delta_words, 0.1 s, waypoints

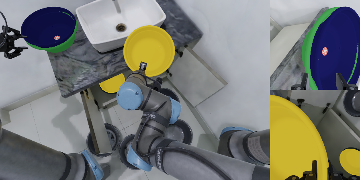R 34 620 341, 18 74 65, -27 67 -69, 16. L -541 576 487, 21 74 65, 25 -68 69, 47. Camera 752, 0 93 38, 100 0 0

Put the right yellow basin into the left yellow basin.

R right 31 down 158 near 112 tipnear 2 ccw 4 tipright 8 close 16 L right 0 tipnear 1 open 1
